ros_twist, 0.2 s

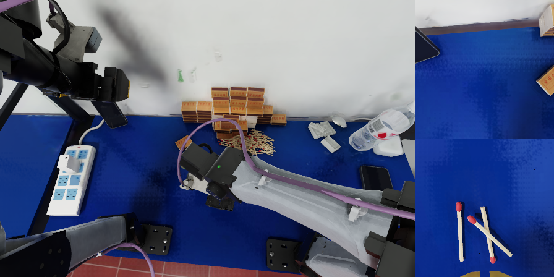R 139 -1 47, 7 4 -100, 98 -17 6, 0. L 278 270 303, 47 -2 -88, -3 -100 0, 93. Camera 19 -5 628, 44 9 -89, 11 -99 -5

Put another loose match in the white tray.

right_twist: {linear: {x: 0.000, y: 0.000, z: 0.000}, angular: {x: -0.02, y: -0.01, z: 0.00}}
right_gripper: {position: 0.000}
left_twist: {linear: {x: 0.000, y: 0.000, z: 0.000}, angular: {x: 0.00, y: 0.00, z: 0.00}}
left_gripper: {position: 0.093}
